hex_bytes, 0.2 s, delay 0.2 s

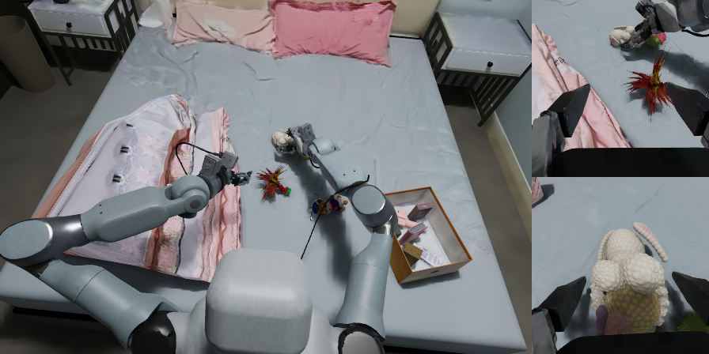R 103 1085 926, -41 64 65, 85 0 53, 96. L -65 884 642, 38 58 72, 88 2 -48, 80. Camera 1115, 2 83 56, 100 -2 0

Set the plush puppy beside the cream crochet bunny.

8368077778008008000E37C79388C675C7EF89134E
